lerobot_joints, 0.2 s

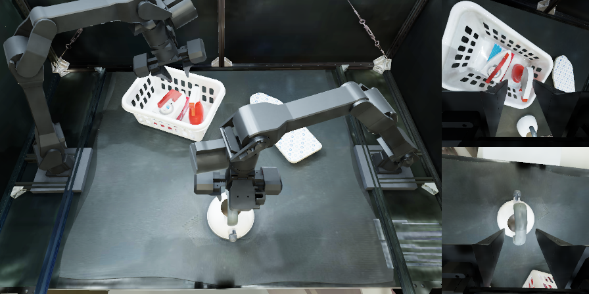R joints 16 131 125 -77 -6 -76, -142 -19 129, -13 10 -99, -3 99 11, 55. L joints 28 105 100 -71 0 -68, 193 124 189, 12 -21 -97, 11 -97 22, 44. Camera -420 12 777, 54 0 -84, -1 -100 0
{"right_j1.pos": 16.1, "right_j2.pos": 131.2, "right_j3.pos": 125.4, "right_j4.pos": -76.6, "right_j5.pos": -5.6, "right_j6.pos": -76.3, "right_grip.pos": 64, "left_j1.pos": 28.2, "left_j2.pos": 105.4, "left_j3.pos": 100.5, "left_j4.pos": -71.1, "left_j5.pos": -0.2, "left_j6.pos": -68.0, "left_grip.pos": 51}

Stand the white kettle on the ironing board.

{"right_j1.pos": 16.2, "right_j2.pos": 131.4, "right_j3.pos": 125.1, "right_j4.pos": -76.1, "right_j5.pos": -5.6, "right_j6.pos": -76.1, "right_grip.pos": 65, "left_j1.pos": 28.2, "left_j2.pos": 105.4, "left_j3.pos": 100.5, "left_j4.pos": -71.1, "left_j5.pos": -0.2, "left_j6.pos": -68.0, "left_grip.pos": 50}
